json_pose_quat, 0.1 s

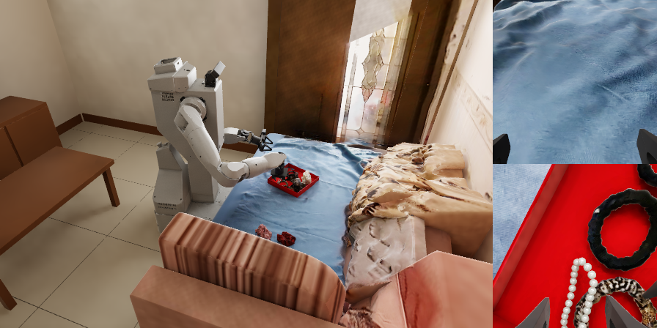R 525 -91 31, 2 31 -95, 100 -7 -1, 40. L 445 244 73, 94 0 -34, -1 -100 -2, 89. Base. Camera 556 -1785 1302, -12 82 -56, 99 14 0
{"right": {"position": [0.525, -0.091, 0.031], "rotation": [0.111, -0.723, -0.673, -0.114], "gripper": 0.040}, "left": {"position": [0.445, 0.244, 0.073], "rotation": [0.007, -0.817, 0.010, -0.576], "gripper": 0.089}, "base": [0.000, 0.000, 0.000]}

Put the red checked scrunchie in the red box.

{"right": {"position": [0.523, -0.093, 0.047], "rotation": [0.116, -0.720, -0.674, -0.115], "gripper": 0.041}}
